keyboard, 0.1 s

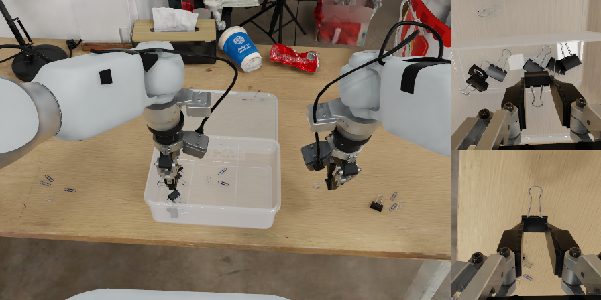R 227 764 584, 2 99 13, -18 -13 98, 24. L -101 803 612, 0 100 1, -6 1 -100, 23. Camera 865, 1 75 66, 100 -1 0

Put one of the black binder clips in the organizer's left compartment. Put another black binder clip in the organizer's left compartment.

R> a12 r4 w2 i1 q2 l1 x24 L> a1 f4 s1 z12
